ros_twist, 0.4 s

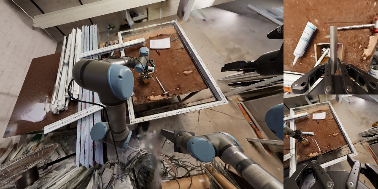R 379 -368 568, 48 0 -87, 2 -100 1, 87. L 614 91 142, 0 -1 -100, -88 -47 0, 25. Camera 84 -5 904, 35 12 -93, 14 -99 -8

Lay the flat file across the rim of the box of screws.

right_twist: {linear: {x: 0.000, y: 0.000, z: 0.000}, angular: {x: 0.00, y: 0.00, z: 0.00}}
right_gripper: {position: 0.087}
left_twist: {linear: {x: -0.001, y: 0.000, z: -0.058}, angular: {x: 0.00, y: 0.00, z: 0.00}}
left_gripper: {position: 0.000}
